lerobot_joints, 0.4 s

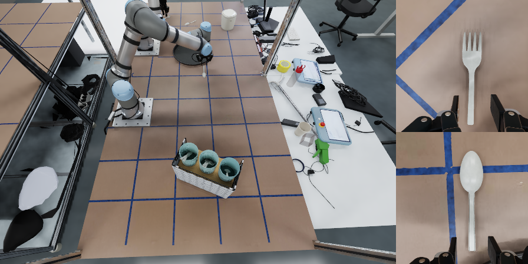R joints 120 -53 87 -125 -90 -239, 524 84 44, -1 0 -100, -100 3 1, 40. L joints -2 -106 -121 -43 90 39, 151 854 47, 0 0 -100, 74 -67 0, 40. Camera 427 -1104 1022, 2 48 -88, 100 -4 0
{"right_j1.pos": 120.3, "right_j2.pos": -52.8, "right_j3.pos": 87.1, "right_j4.pos": -124.8, "right_j5.pos": -90.0, "right_j6.pos": -238.6, "right_grip.pos": 45, "left_j1.pos": -2.3, "left_j2.pos": -106.3, "left_j3.pos": -120.9, "left_j4.pos": -42.6, "left_j5.pos": 89.9, "left_j6.pos": 39.4, "left_grip.pos": 45}

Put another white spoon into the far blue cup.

{"right_j1.pos": 120.7, "right_j2.pos": -50.6, "right_j3.pos": 87.4, "right_j4.pos": -127.4, "right_j5.pos": -90.0, "right_j6.pos": -238.2, "right_grip.pos": 45, "left_j1.pos": -2.3, "left_j2.pos": -106.3, "left_j3.pos": -120.9, "left_j4.pos": -42.6, "left_j5.pos": 89.9, "left_j6.pos": 39.4, "left_grip.pos": 45}
